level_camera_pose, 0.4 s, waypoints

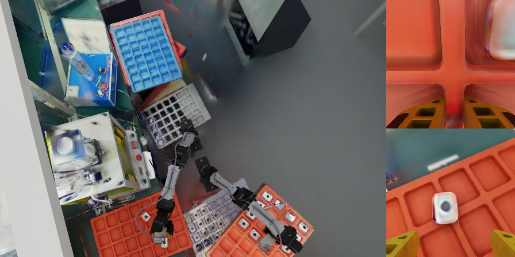R -167 1497 -214, -9 68 -73, -99 -3 9, 63. L 405 1486 -196, -9 99 -8, -73 -1 68, 13. Camera 1615, 0 97 25, 100 0 0
R458874197491568427401497509063 L601872201491599492427499568013

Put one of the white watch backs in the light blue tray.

R460880188496567426400496502063 L601872201491599492427499568001
